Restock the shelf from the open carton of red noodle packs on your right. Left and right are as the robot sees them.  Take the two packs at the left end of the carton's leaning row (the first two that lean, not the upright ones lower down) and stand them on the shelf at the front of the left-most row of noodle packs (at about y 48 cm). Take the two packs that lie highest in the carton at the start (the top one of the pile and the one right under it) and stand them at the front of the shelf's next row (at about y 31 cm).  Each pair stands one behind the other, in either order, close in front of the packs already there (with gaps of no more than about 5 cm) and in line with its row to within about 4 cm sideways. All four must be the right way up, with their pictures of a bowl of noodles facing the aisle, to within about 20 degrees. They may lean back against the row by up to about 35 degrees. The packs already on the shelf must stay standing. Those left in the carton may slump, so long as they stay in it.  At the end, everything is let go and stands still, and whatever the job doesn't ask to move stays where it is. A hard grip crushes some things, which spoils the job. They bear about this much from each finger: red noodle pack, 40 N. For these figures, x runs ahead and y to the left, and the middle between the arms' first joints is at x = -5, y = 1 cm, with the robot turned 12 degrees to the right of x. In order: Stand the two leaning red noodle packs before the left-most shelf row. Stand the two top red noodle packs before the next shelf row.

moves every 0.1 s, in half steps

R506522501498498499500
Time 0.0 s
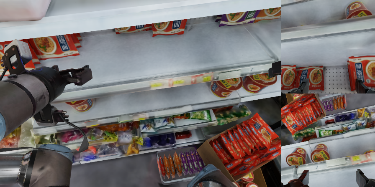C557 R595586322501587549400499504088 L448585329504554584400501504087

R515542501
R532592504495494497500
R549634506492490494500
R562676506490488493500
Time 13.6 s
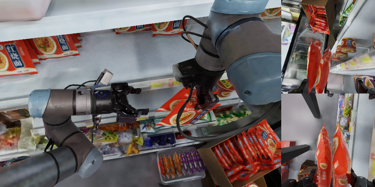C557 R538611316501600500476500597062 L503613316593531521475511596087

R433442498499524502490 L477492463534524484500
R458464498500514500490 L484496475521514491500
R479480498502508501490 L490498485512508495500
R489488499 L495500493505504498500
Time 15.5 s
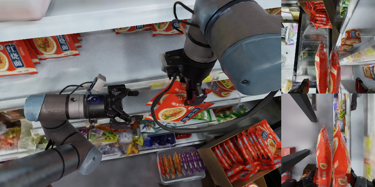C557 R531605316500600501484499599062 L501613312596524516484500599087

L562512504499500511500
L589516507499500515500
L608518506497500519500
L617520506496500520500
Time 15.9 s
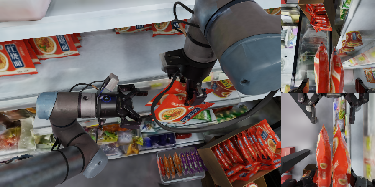C557 R531605316500600500484500599062 L510615312594530516483500599087

L605516504497500519500
L588514504498502517500
L562510504499502511460
L539508503499502506460
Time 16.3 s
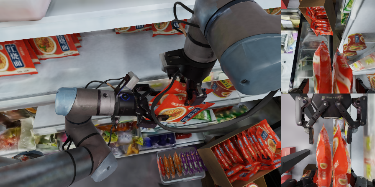C557 R531605316500600500484500599062 L520616313592536515484500599087

L522504501500500504460
L511502501
L506502501499500502460
L505498498500500500460
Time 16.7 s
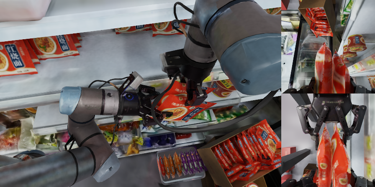C557 R531605316500600500484500599062 L522617313591538515483500599061

L504498497500500500460
L504498497501500498460
L503498499
L501496498
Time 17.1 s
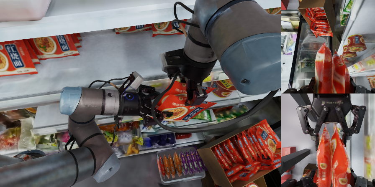C557 R531605316501600500484500599062 L522617313591538516483500599061

hold
hold
R497498501500500500526
R497498501500500500526
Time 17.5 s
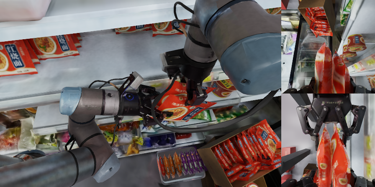C557 R531605316501600500484500599062 L522617313591537516483500599061

R497498501500500500526
R497500501500500500526
R497500501500498500524
R500500500500498500510
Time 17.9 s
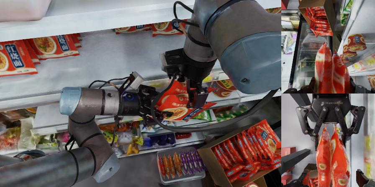C557 R531605316501600500484500599088 L522617313592537515483500599060

hold
hold
hold
hold
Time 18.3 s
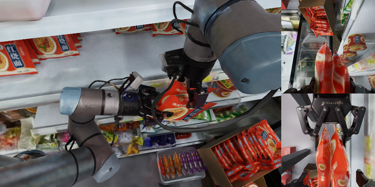C557 R531605316500600500483500599087 L522617313592537515483500599060

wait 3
R506494501499502511500 L502500501
R512486502496502520500 L502498501499500497490
R523476503495502531500 L504494502501500494490
R531466505493500539500 L506490501501500489490
R545462508491500550500 L507484504501500485490
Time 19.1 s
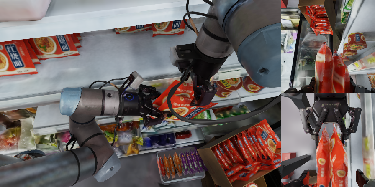C557 R533603316489599498484500599087 L523616313593535515484500599060

R556458510491500559500 L507480504503500481490
R574466515490500570500 L507478504503500477490
R588470518489500580500 L510476503504500475490
R596482520486500594500 L510474503503500472490
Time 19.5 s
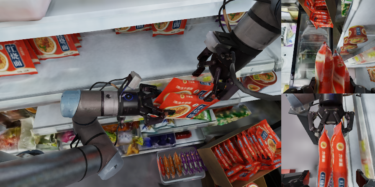C557 R542599318463593492483501598087 L524613313595526516484500599060

R600490522484502607500 L512472504504500471490
R583498519483502616500 L512470504504500471490
R566502517483504620500 L513470505504500471490
R530506512485506608500 L511470506504500471490
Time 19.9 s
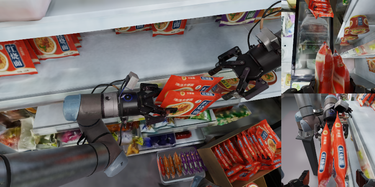C557 R551599319431571486481502598087 L525610314598515516484500599060

R501506507488506594500 L511472506505500473490
R470508502492504566500 L511476506504500475490
R447510497494504545500 L509478505504500480490
R442512494496502525500 L507484504502500483490
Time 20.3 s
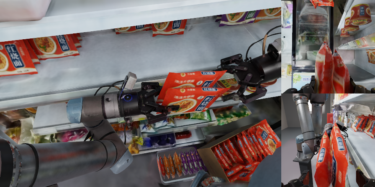C557 R550600320409539485483500599087 L527606314599503516484500599060

R442512494497500514500 L506488501502500488490
R455510494498500508500 L504492500500500491490
R471506496 L504496500
R482504495499500502460
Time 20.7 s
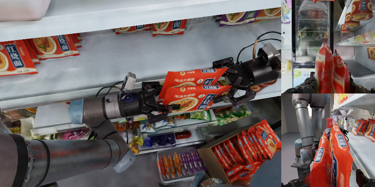C557 R544601319408535484483500599087 L527605314599499516484500599060

R490502497500500500460
R495502497500500500460
hold
R498500499500500500460
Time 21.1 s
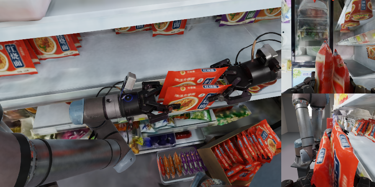C557 R543601319408535484483500599069 L527605315599498516484500599060

R500500500500500500460
R504496500500500500460
R504496500500500500460
R504496500
R504496500
R504498500
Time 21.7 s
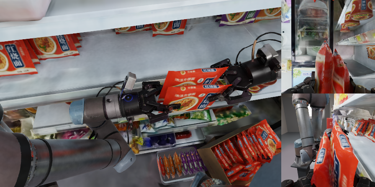C557 R543601319408535485483500599069 L528605315599498516484500599060

R504498500
hold
hold
hold
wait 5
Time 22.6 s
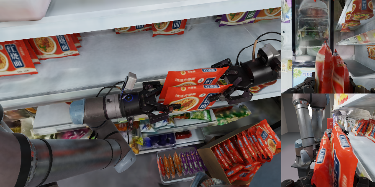C557 R544601318408535484483500599068 L528605315599498516484500599059

L497502501499500502528
L497502501499500502528
L497502501499500502528
L497500501500500500528
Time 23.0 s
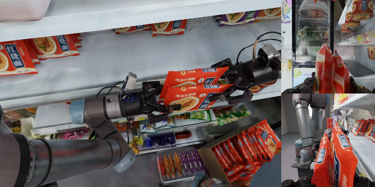C557 R544601319408535484483500599068 L528605315599498516484501599072

L497500501500498500523
L497500501500498500507
hold
hold
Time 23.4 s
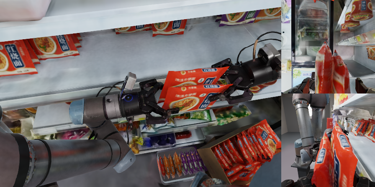C557 R544601319408535485483500599068 L528605315599498517483501599087

hold
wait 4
L480500496
L456500493
L404502485501500507500
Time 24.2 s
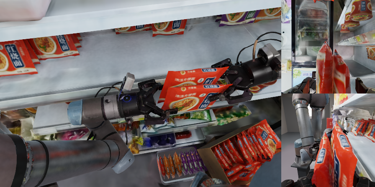C557 R544601319408535485483500599068 L525605314599499517483501599087

L360502477500500513500
R487498516499502502490 L341504474496498529500
R477496531500506504490 L337504474492498541500
R449490570498514508490 L350506474491496552500
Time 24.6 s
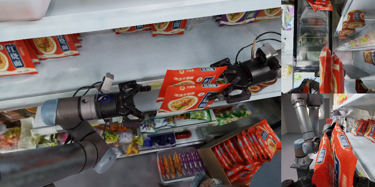C557 R543601320407534485484500599068 L508605312598509517483500599087

R425484605499520511490 L363506477489496555500
R391484632498524512490 L371506474488496557500
R364482647496524512490 L376506472487496559500
R337488644494520511490 L373506466486494560500
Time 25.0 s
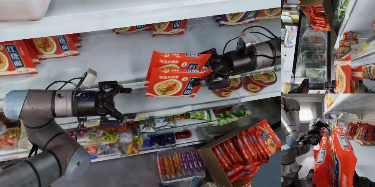C557 R534600332405531492492500600068 L495606310594529518481500598087

R316490635492516507490 L367502461485492562500
R300494620490510506490 L349500447483486566500
R289496607489506503490 L331496434481482569500
R280498584487504502490 L308494413478476575500
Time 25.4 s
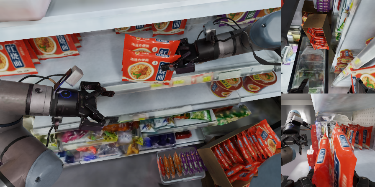C557 R509599350404528497499505600068 L479606306582554519476501597087

R274498567488502501490 L288492396476472578500
R270500540487498500490 L288490391476470575500
R270500518488496498490 L292490389477470572500
R267502495488494498490 L325490404481474560500
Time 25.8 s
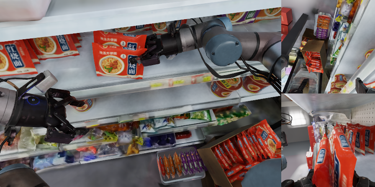C557 R482600357404529496499510599068 L456605295560577521465501594087

R265502481488494498490 L361492421486480547500
R264504471488494498490 L409494449490486531500
R264504467488494498490 L446496469495492518500
R263504464488494496490 L470496484497496510500
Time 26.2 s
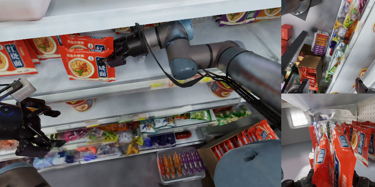C557 R454601354405530491496516599068 L443604288546586521459500591087

R263506464488494496490 L486498492
R263506464488492496490 L493498496
R262506466488492496490 L496498498
R267506468488492496490
